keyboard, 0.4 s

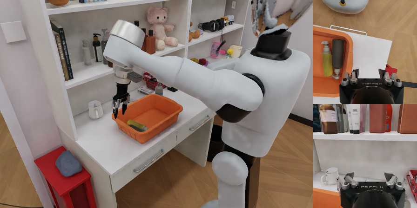R -15 585 1276, -85 24 46, 48 2 88, 84. L -179 613 887, -16 99 -7, -54 -14 -83, 55. Camera 835, 0 53 85, 100 0 0

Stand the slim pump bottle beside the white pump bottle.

R> d28 f31 w19 q1 j1 L> d22 f19 w35 x2
